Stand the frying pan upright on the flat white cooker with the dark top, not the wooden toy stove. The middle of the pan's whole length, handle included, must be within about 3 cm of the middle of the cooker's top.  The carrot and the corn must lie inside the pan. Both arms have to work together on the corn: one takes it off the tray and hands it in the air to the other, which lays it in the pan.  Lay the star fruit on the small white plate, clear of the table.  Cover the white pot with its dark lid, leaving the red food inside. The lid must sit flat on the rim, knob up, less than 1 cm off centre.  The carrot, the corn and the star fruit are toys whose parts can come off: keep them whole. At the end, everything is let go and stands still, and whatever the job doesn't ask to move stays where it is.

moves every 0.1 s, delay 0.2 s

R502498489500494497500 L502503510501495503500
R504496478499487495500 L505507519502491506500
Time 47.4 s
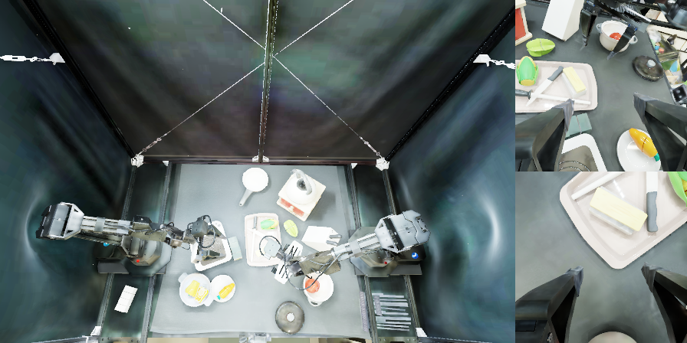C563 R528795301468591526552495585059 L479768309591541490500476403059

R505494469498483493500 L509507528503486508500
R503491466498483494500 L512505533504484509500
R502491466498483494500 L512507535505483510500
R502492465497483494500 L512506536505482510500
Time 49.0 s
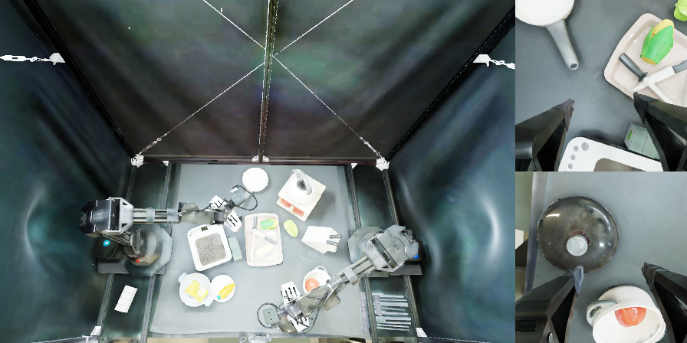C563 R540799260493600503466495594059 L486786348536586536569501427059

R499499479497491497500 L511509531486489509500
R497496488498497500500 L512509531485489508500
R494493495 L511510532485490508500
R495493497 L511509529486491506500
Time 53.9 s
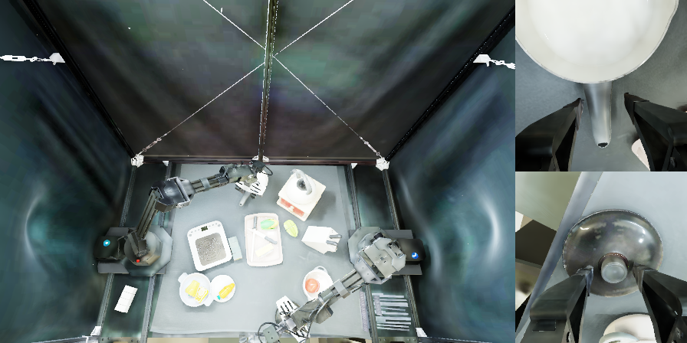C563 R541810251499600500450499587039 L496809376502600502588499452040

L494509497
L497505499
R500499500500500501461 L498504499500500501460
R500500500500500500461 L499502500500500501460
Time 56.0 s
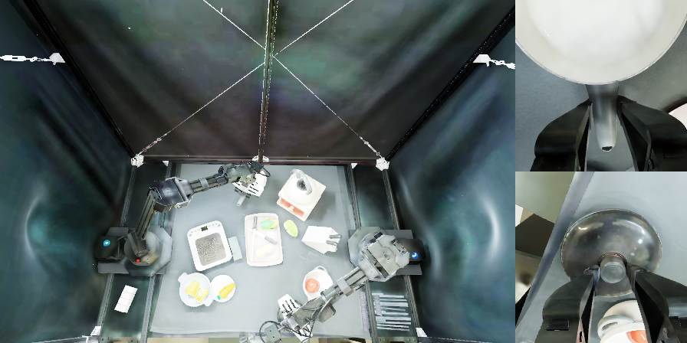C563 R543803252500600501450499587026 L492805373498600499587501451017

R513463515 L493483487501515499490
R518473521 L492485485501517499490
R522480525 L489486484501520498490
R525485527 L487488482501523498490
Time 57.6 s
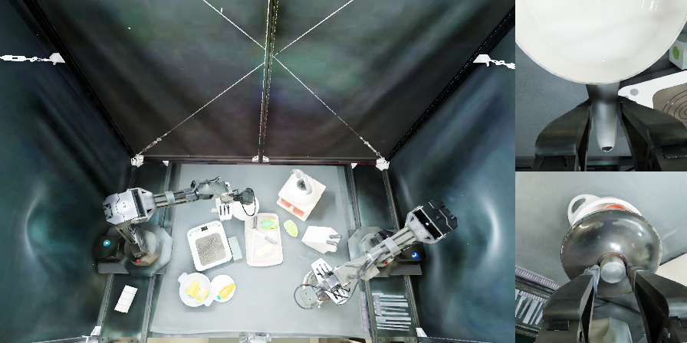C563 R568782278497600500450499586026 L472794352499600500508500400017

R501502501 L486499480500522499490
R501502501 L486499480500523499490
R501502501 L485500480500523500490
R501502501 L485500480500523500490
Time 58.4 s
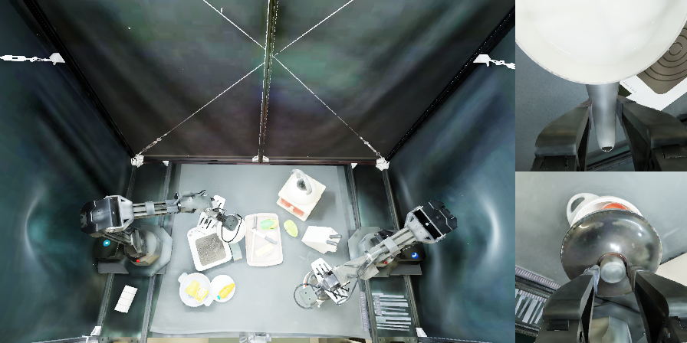C563 R568782279498600500450499586026 L461793340500600500454500411017

L484504480499523500490
L485509481499516500490
L486513483500509500490
L489513484500505501490
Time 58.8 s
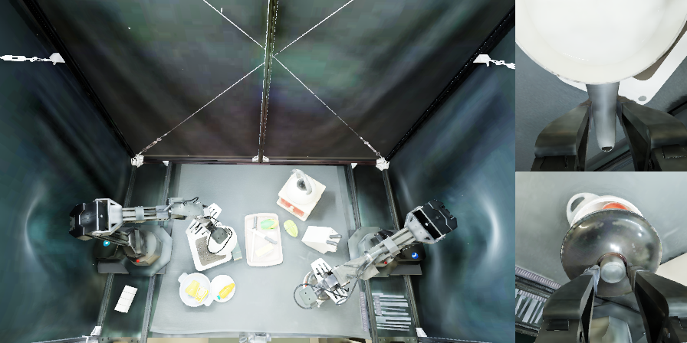C563 R568782279498600500450499587026 L456793334500600500433500426017

L492514489499503501490
L496514494
L498513496
L498512496
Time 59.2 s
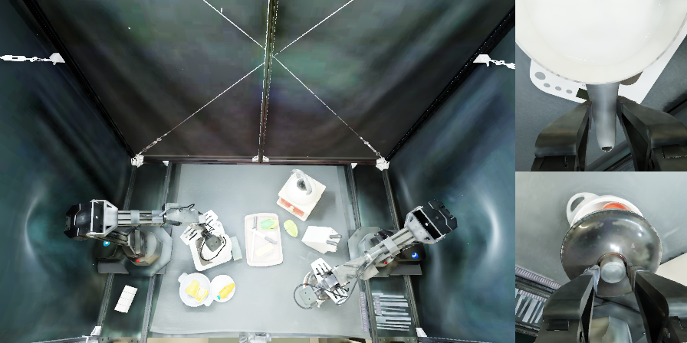C563 R568783279498600500450499587026 L452797329501600500429501430017

L498513496
L498513497
L499513497
L499511497
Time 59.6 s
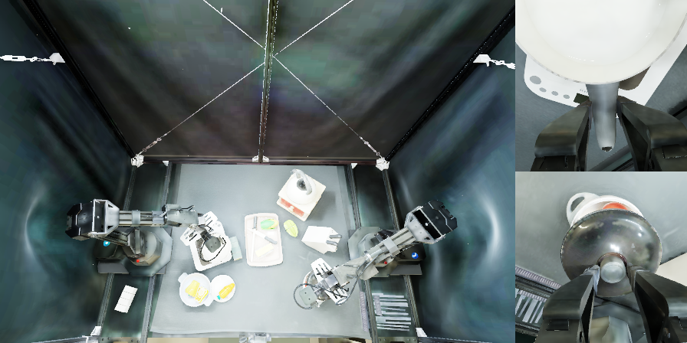C563 R568783279498600500450499587026 L452800329501600500429501430017

L499508497
L499506497
L498505497
L499504497
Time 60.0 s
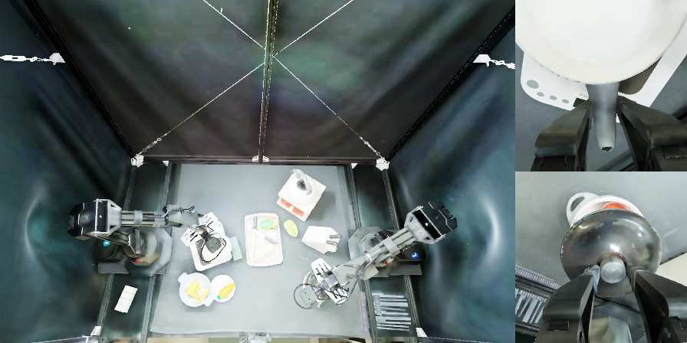C563 R568783279498600500450499587026 L452802329501600500429501430017

L498504497
L499503497
L500502498500501500514
L500501499500500500514
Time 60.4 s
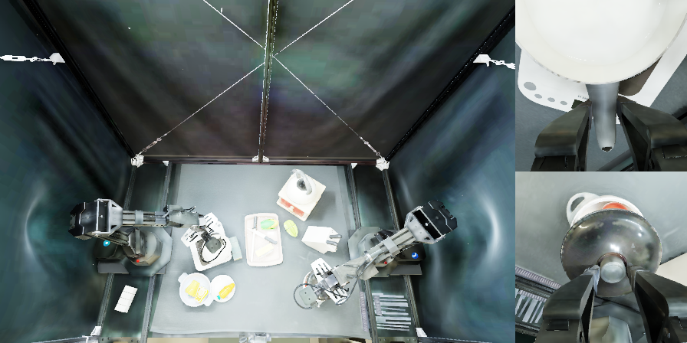C563 R568783279498600500450499587026 L452803329500600500429500430017

L500500500500500500512
hold
hold
hold
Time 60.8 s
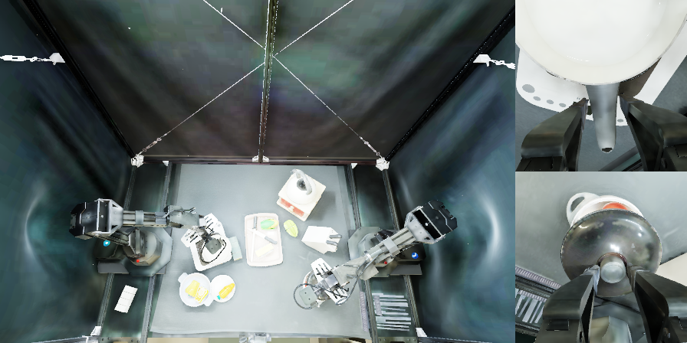C563 R568783279498600500450499587026 L452803328500600500428500430030

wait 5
R500509500 L500488500
R501517501 L500476500
R502524502 L506464495500499499528
R503526502 L511459490500497499528
R503521502 L511466489500498499516
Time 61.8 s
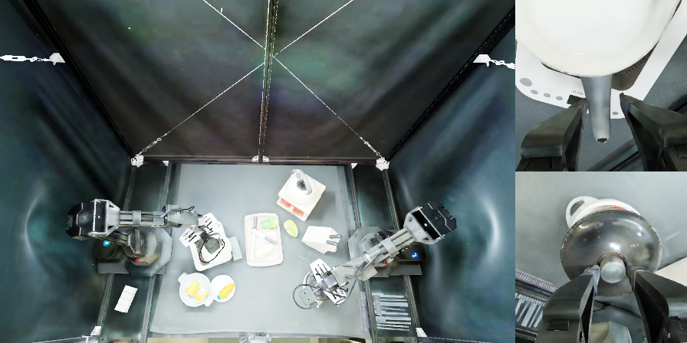C563 R567785278497600500450499587026 L451799328499600499429499430036

R503518502 L513476485499492499500
R503517502 L516483481499484500500
R503516502 L518489476498480501500
R503515502 L518494474497480502500
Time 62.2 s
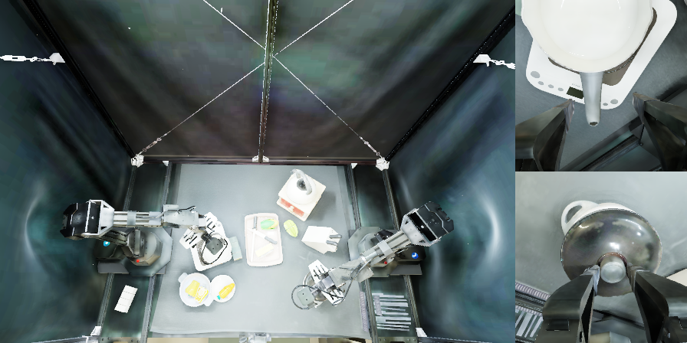C563 R567792278497600500450499587026 L453789323498600499435497424058

R504511502 L519497474497480501500
R503506501 L519498474498480501500
R504504502 L519499473498479501500
R504503502 L519498473497479501500
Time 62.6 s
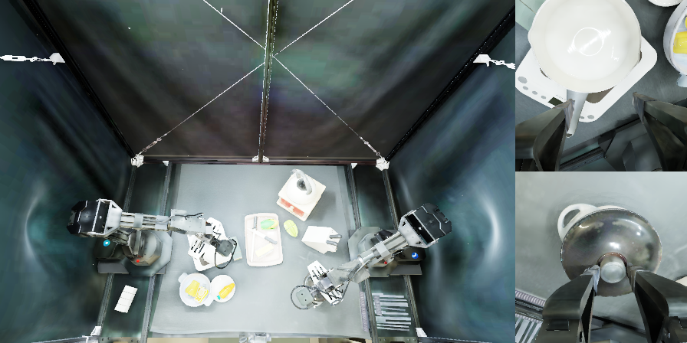C563 R567795278497600500450499587026 L458788315495600495459493409058

R504503502 L519498473497480501500
R504503502 L520499473497480501500
R503502501500500499514 L520501473497479501500
R502501501500500499514 L520501473497479500500
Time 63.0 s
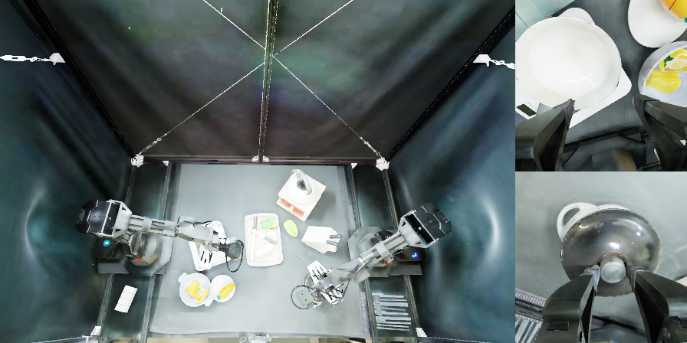C563 R567796279498600500450499587026 L462789305493599491486490402058

R501501501500500499512 L519502474498479500500
L519503473497480500500
R500487501 L519505473497480501500
R498474502 L519506473497479501500
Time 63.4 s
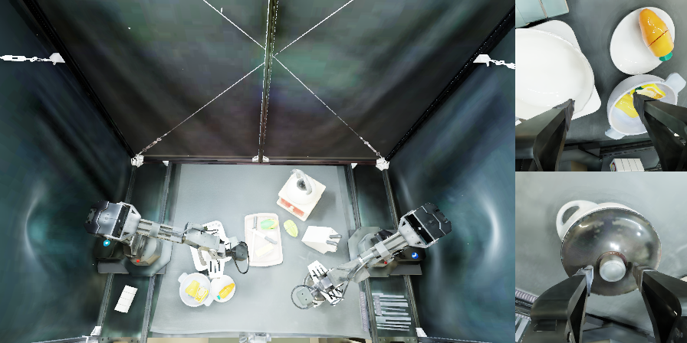C563 R568796279498600500450499587039 L466791296493599486514487402058

R487466508499501502520 L518508474497479500500
R476464513498503504520 L517508475497480500500
R479475511498503504511 L513504483498487499500
R477483513498504505500 L513504483498487499500
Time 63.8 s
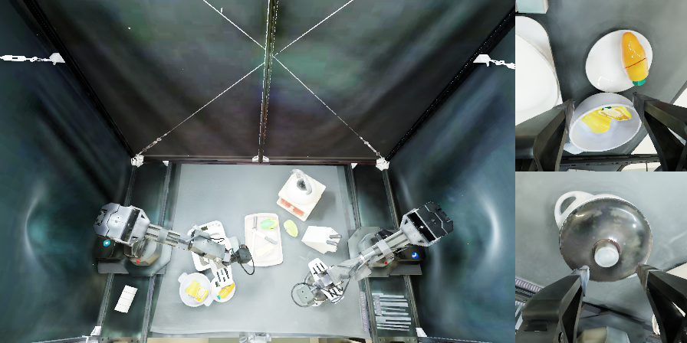C563 R567790281500600501450499587052 L471795287494598481541485410058

R473488516498504505500 L515507480498483500500
R467490522498505505500 L515511478498481500500
R465493523498505505500 L514511479497482499500
R465494524498506505500 L511505486498489498500
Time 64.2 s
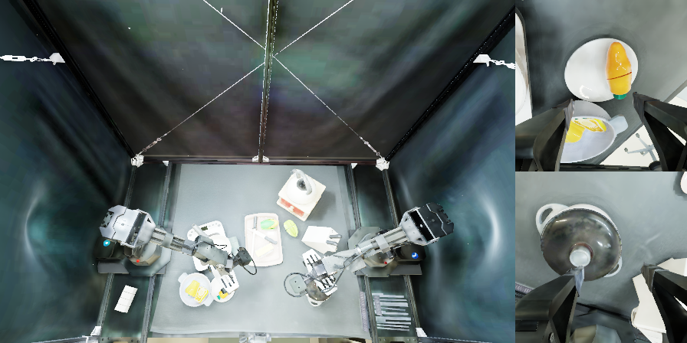C563 R560786287498600500454499589058 L473799280495598478559485421058

R464494523498506505500 L507500494499495498500
R465494525499505505500 L504498498
R467495526499505505500 L504497499
R469496527499505506500 L503497499
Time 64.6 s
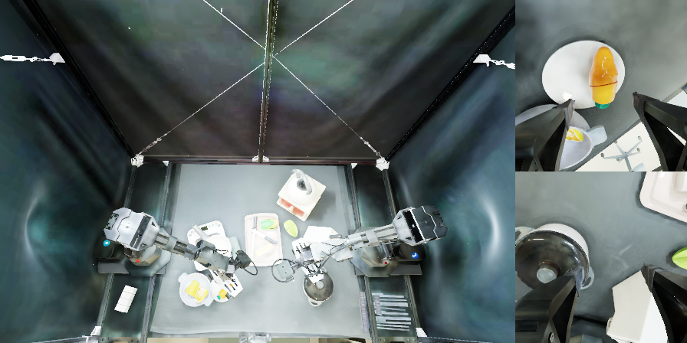C563 R550786296494600499460499592058 L476802276498597476569484429058

R470498529498506506500 L504497499
R472498530498506506500 L504497499
R474500532499506505500 L503497499
R477501533499505505500 L502498500
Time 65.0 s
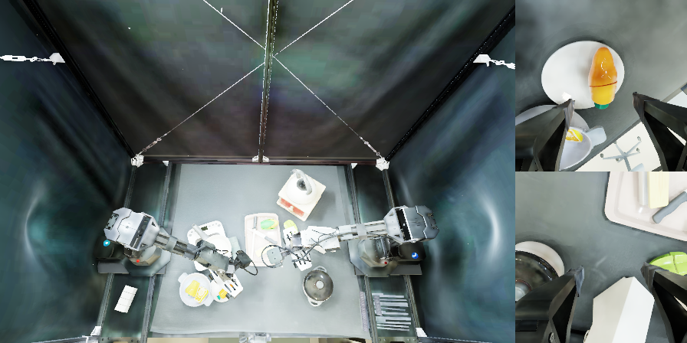C563 R541787306491600498466499594058 L476802276499597476569484429058

R480503534499505505500 L502498499
R482504535499506506500
R483506535499506506500
R483507535499505506500 L501498500
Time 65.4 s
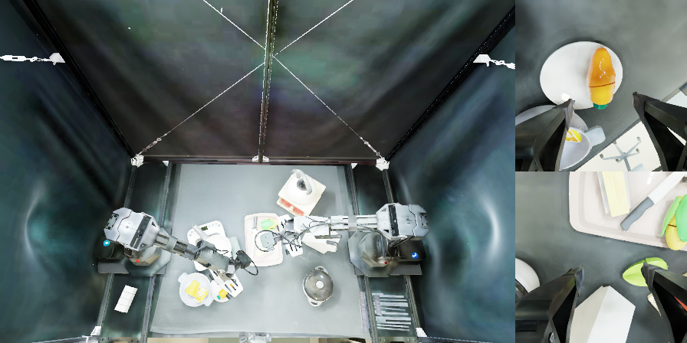C563 R535790318488599498472499596058 L476802276499597476569483429058

R483507534499505506500
R486502522500504505500
R486502519500504505500
R486502517500503504500
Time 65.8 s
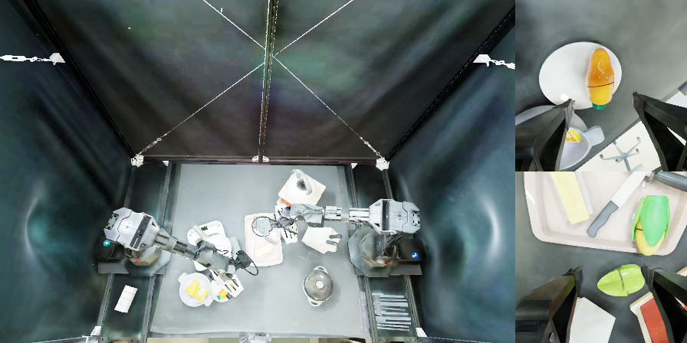C563 R532795330484599497478499598058 L476802276499597476569483429058

R486502519500503504500
R488500516500503504500
R489498513500502504500
R489498511500502504500
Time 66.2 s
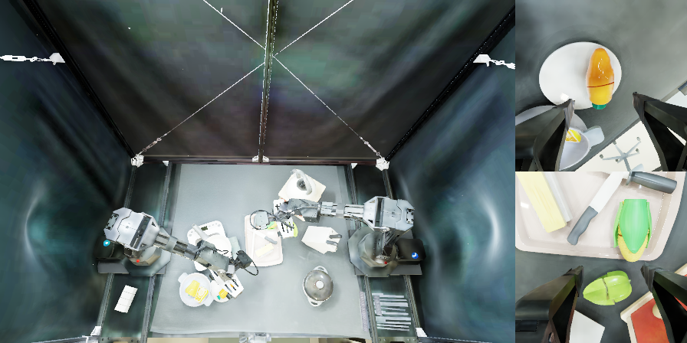C563 R530798335483598497482500598058 L476802276499597476569483429058

R489497510500502504500
R489497509500501504500
R489497509500501504500
R489496509501501504500
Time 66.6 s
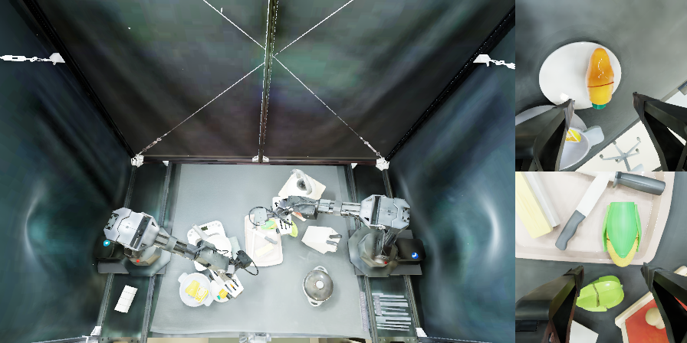C563 R528800339482598497483500599058 L476802276499597476569483429058

R490496509501502504500
R491495506501501503500
R491493504501501503500
R492492504501501503500
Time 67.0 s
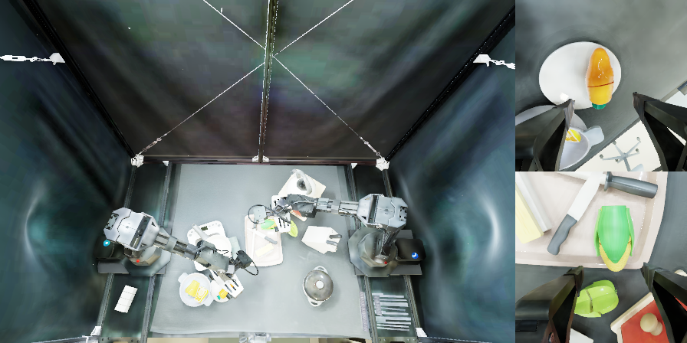C563 R527802341481598497485500599058 L476802276500597476569483429058

R492491503501501503500
R493491503500500503500
R492491503500500503500
R495493502
R498496501
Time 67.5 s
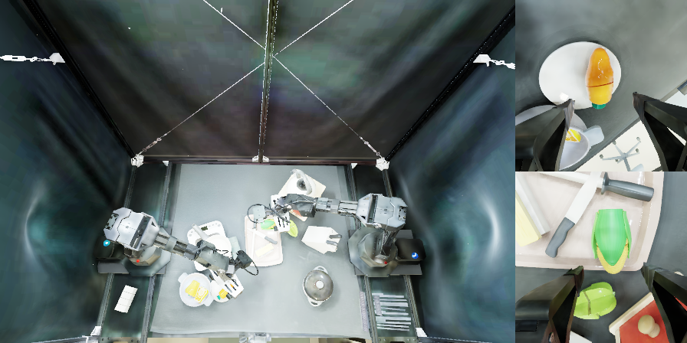C563 R526801341480598497485500599058 L476801276500597476569483429058

R499497500
R499497500
R499497500
R499498500
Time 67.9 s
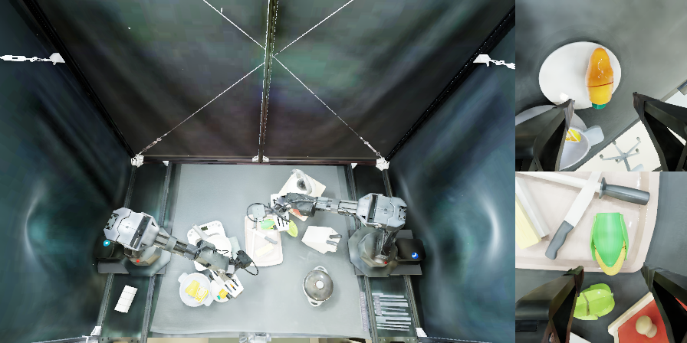C563 R525801342479598497485500599058 L476801276500597476569483429058

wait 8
R502500500500498500500 L499510497500502500495
R505501500500496500500 L498519494500503500495
R503510500500497500500 L497526493500503501500
R501519498 L493526494501503502500
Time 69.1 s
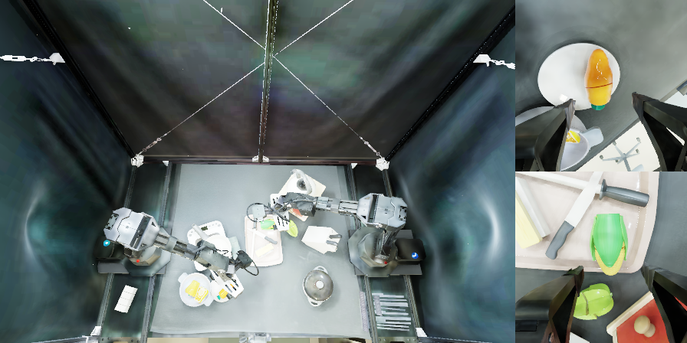C563 R525800342478597497483499599058 L477802275501597476568482429055

R501524497 L492524496501503503500
R504523496499500497500 L492518497500502503500
R505523496499500496500 L492513500
R505523495499499497500 L492509500
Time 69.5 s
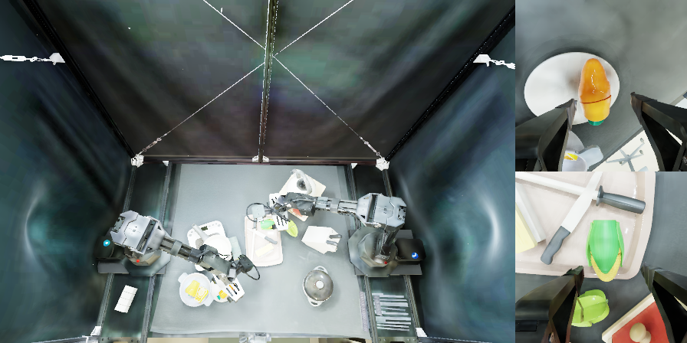C563 R523801343475597498482498598058 L478808273501597476566481427053

R505522495499499497500 L493508501
R505521494499499497500 L493507501
R505521494499499496500 L493507501
R505521494499499496500 L494505501
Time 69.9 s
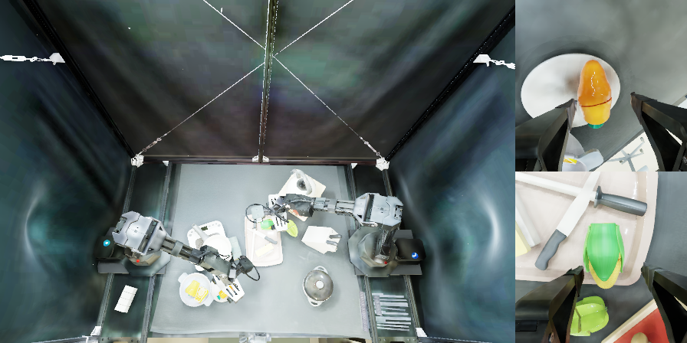C563 R523805343475597498482498598058 L477809273500597475566481427053

R505520494499499496500 L497503501
R505516494499499497500 L498501500
R506514494499499497500 L498501500
R506512493499499497500
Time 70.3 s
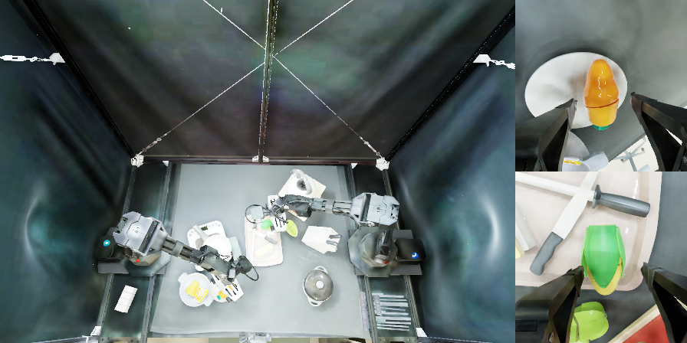C563 R523808343476597498482498598058 L476811273498597476566483427053

R506512493499499497500
R506512493499499497500
R506512493499499497500
R505510494499499497500
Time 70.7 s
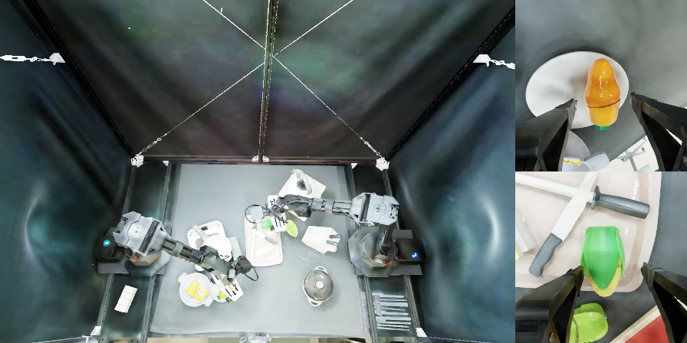C563 R522808343475597498482498598058 L476811273498597476566483427053

R503506497
R502503499500500499494 L501500500500500499494
R502502500500500499494 L501500500500500499494
R501500500500500500488 L500500500501500500488
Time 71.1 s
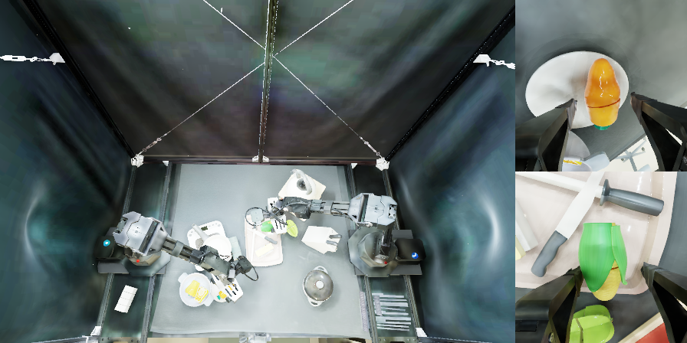C563 R524811341478597497481499598057 L476811273498597476566483427052

R500500501500500500488 L499499500500500500488
R500500501500500500488 L501499500500500500488
R500500502500500500488 L500500500500500500488
R501500502500500500488 L500500501500500500488
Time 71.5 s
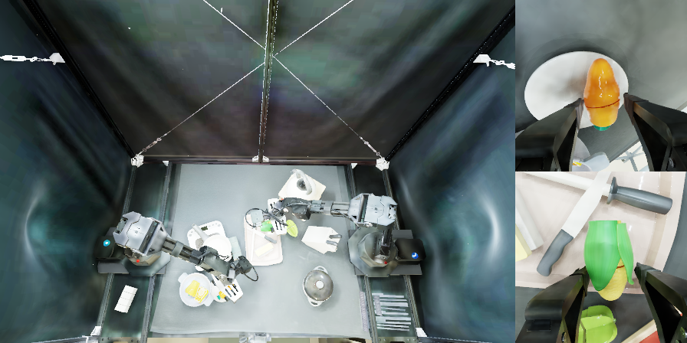C563 R524811341478597496481499598043 L476811273498597476566483426037

R500500502500501500488 L501499500500500500488
R501500502500501500494 L500500500500500500488
R500500502500501500494 L501499500500500500494
R500500502500501500494 L500500501500500500494
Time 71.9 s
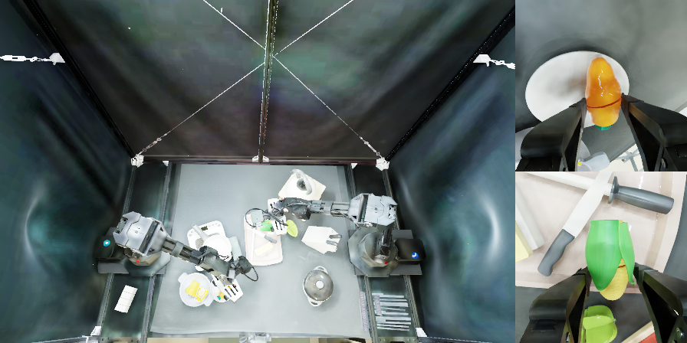C563 R524811341478597496481499598040 L476811273498597476566483426031

R501500502500500500504 L501500500500500500494
L501499500500500500504
R500500502
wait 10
R502488501 L500489500
R505477501 L500478500
R503458497 L500460502
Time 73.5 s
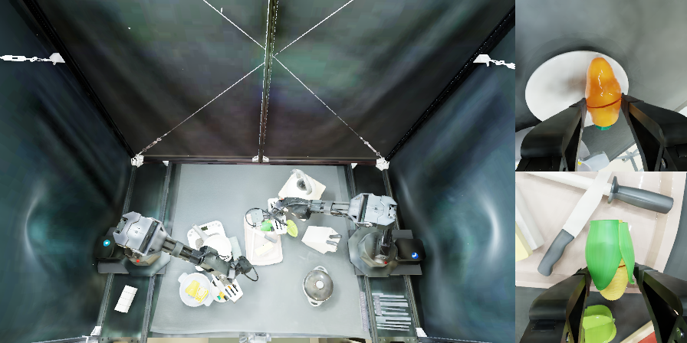C563 R524811341478598496481499598040 L476811273498597476565483426031

R496442490 L500450504
R489450487499505505500 L499451513500497498500
R486464485497511508500 L497458522500494499500
R487476486497510508500 L498472521500494499500
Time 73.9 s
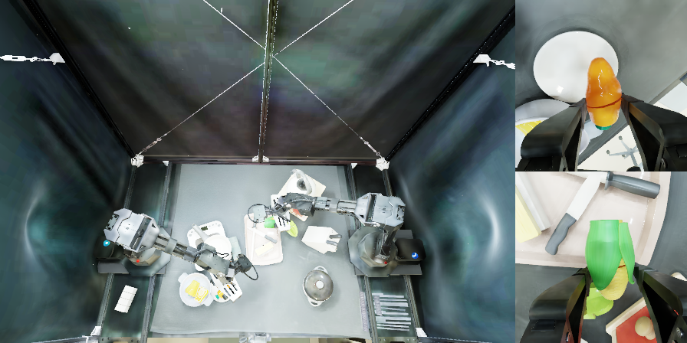C563 R527801342481598496484501599040 L475799274497597476565484426031

R485479485496511509500 L497481524500491499500
R486481483495514509500 L495487527500488499500
R486483480494517509500 L492493534501485499500
R486485479494517509500 L490498537501484500500
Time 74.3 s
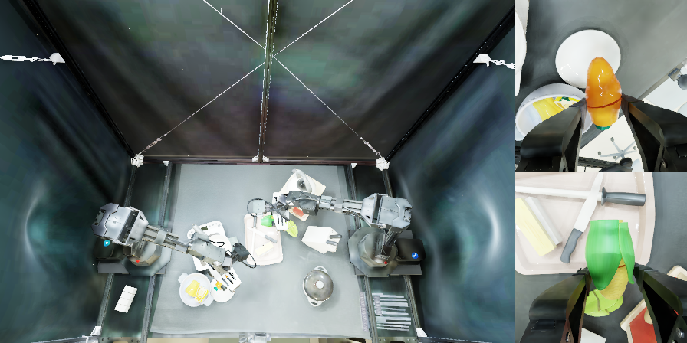C563 R524795340474596496500505600040 L474789281501597476571483432031

R485486478494516510500 L489501538501484500500
R484486478494517510500 L488503537500484501500
R485487478493517510500 L489505537501484501500
R485488479494517510500 L489506536501484501500
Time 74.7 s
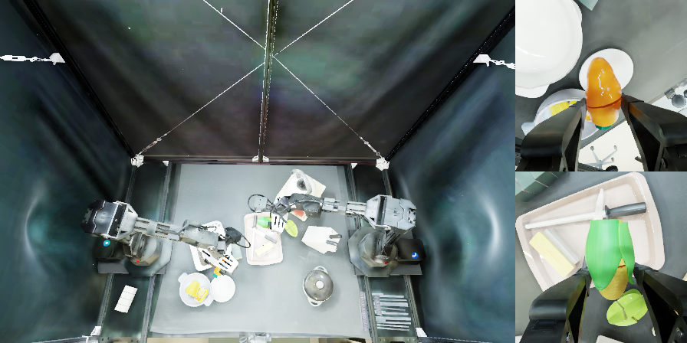C563 R520793336465593496523513596040 L472787293506597477582482446031

R485488479494517510500 L491514532501488501500
R485488479494517510500 L492520529500492501500
R485488479494516509500 L495528517500496501500
R485488479494516509500 L498533506
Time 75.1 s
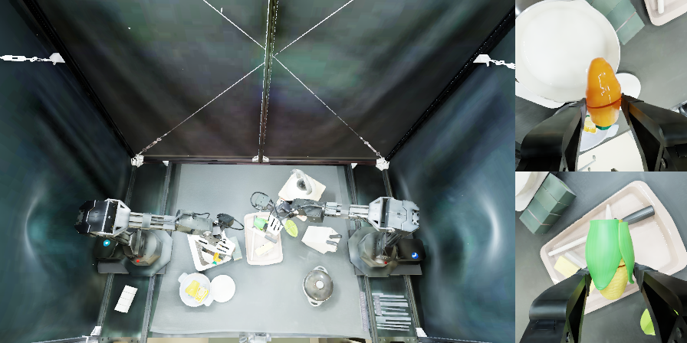C563 R516791332455589498545524586040 L470789305510597480590482461031

R486488479494516510500 L498531499
R486488480495516510500 L497526498
R486488479495516510500 L497522497
R486487479495515509500 L497520497
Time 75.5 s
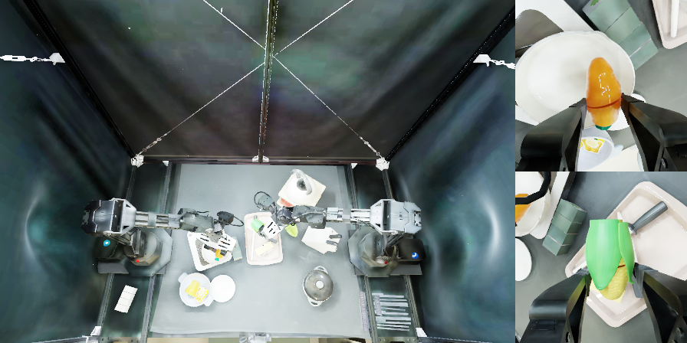C563 R512790328448585502562536570040 L471797308512597480591482464031

R486487480495515510500 L495514497
R486488480496515510500 L494510497
R487488479496515509500 L493508498
R487489478496514509500 L494507498
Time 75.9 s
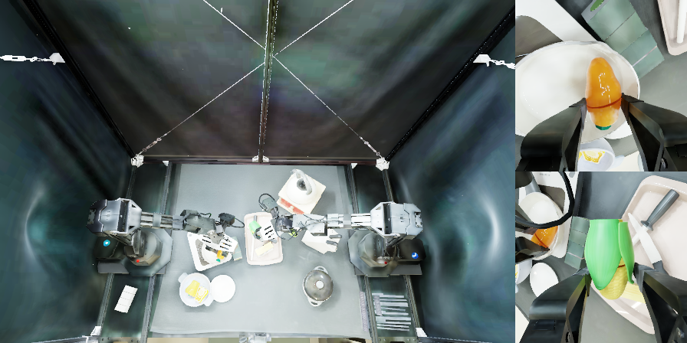C563 R508789325442581509573547549040 L471801308512597480592481464031

R487490479496514509500 L494506497
R487491480496514508500 L496504498
R487493480497513507500 L497503499500500501514
R486493479497513507500 L498502500500500500507
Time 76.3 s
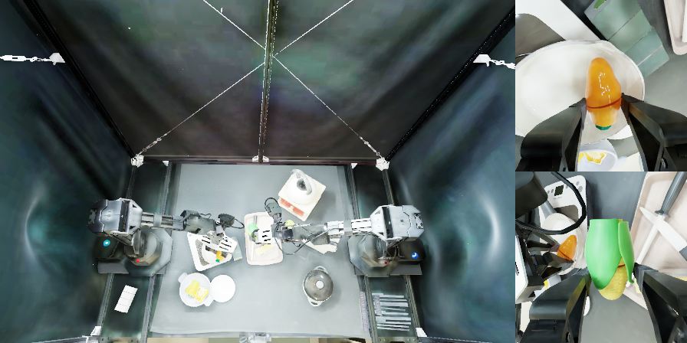C563 R504786321437576517577558524040 L471802308511597480592483464031

R486491481498509507500
R488490484499506506500
R491491487501502504500 L499487503
R493492489 L498475505
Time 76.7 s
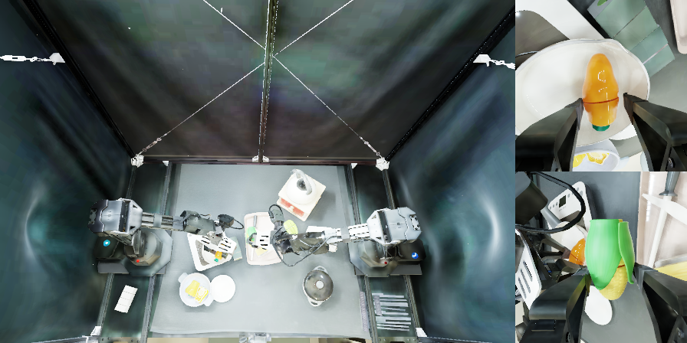C563 R501787317437574524577564506040 L470803307510597480592483464038

R494492490501498502500 L503464510499499498521
R495494490 L509458516499498496521
R494492489501497502500 L510464516499497496512
R496495491 L514469515497495490500
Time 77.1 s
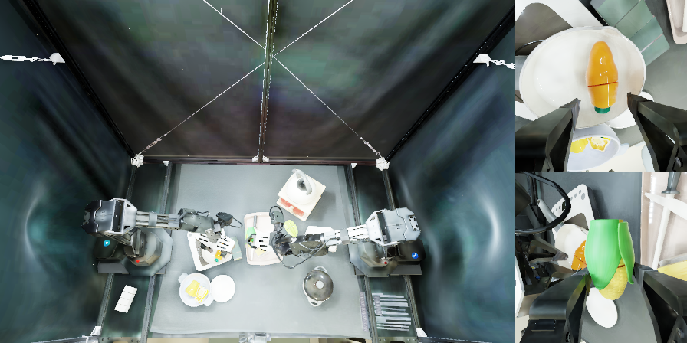C563 R500786317436572526576565504040 L469796308509597479591484463051

R498497495 L516474514495492484500
R499499499 L520475516493489480500
L520479517493488480500
L519483517492488481500
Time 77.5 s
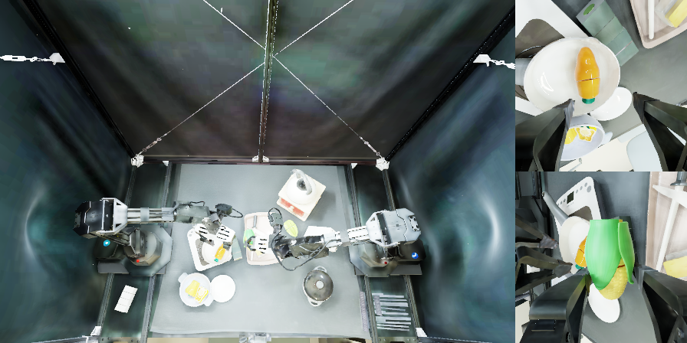C563 R499785314435572525575566506040 L472787313522594475591471469058

L519484516492488481500
L520484517492488481500
L519485516492489482500
L513488512494491487500
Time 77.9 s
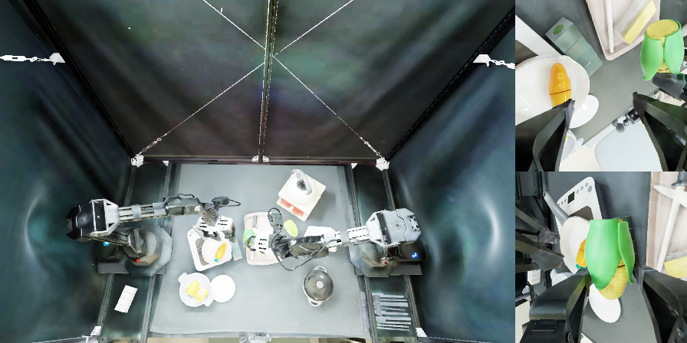C563 R499785314435571525575566506040 L479781317546584471584449483058

L511490510495492489500
L511491509496493490500
L510491510496494490500
L509492509496494491500
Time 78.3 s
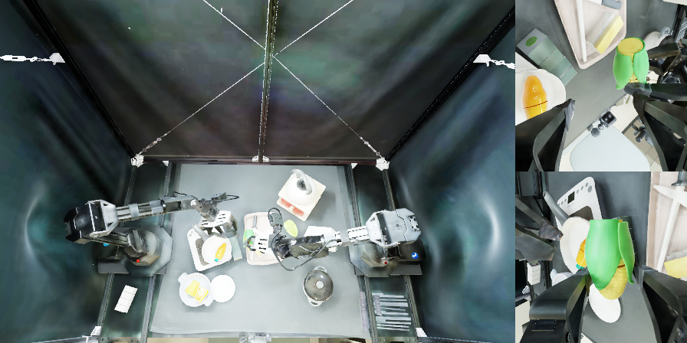C563 R499785314435571525575566506040 L483778320561574470576435494058

L506494508497495494500
L506494507497496495500
L506494508498496494500
L506495508497495494500
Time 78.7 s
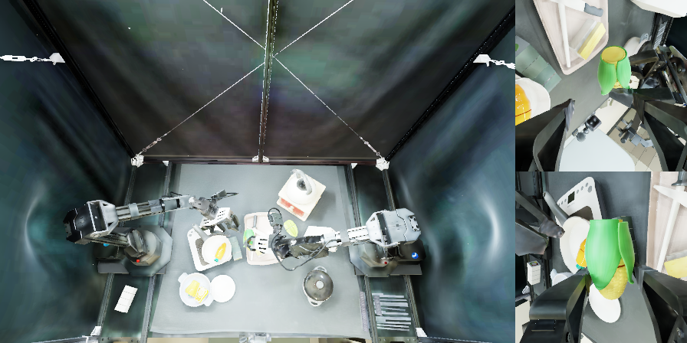C563 R499785314435571525575566506040 L486776322569566471570428500058

L505497508498495495500
L504498506498497497500
L502500504
L501500504
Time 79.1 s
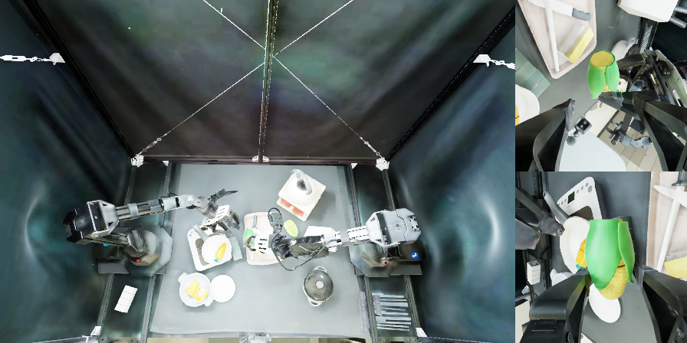C563 R499785314435571525575566506040 L488775324574561472565424504058

L500500503
L500500503
L500500503
hold
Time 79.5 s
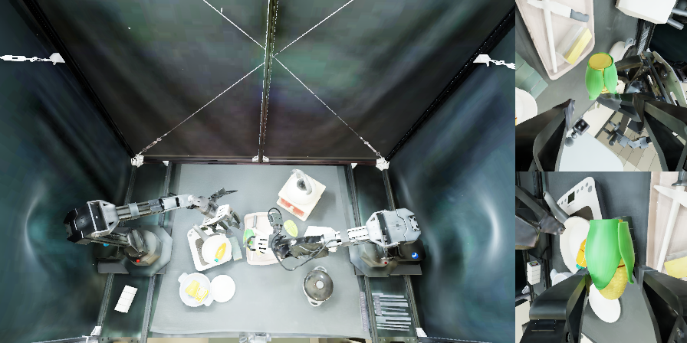C563 R499785314435571525575566506040 L488775324575560472564423505058

hold
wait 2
L508506497
L516512495
L520514492
